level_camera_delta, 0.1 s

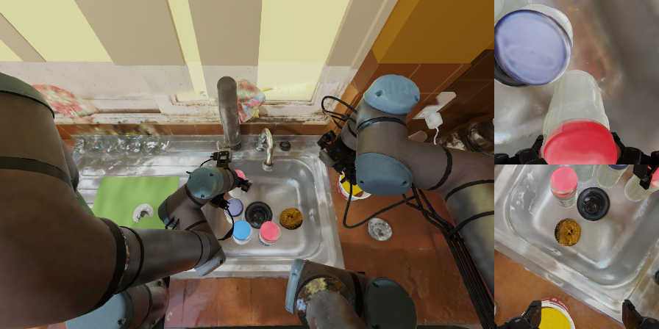R 258 575 273, 5 100 3, -51 0 86, 88. L -29 755 315, 23 88 41, -87 0 49, 71. Camera 754, 1 90 44, 100 -1 0

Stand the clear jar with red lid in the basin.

R500500500 L500533496500500500461
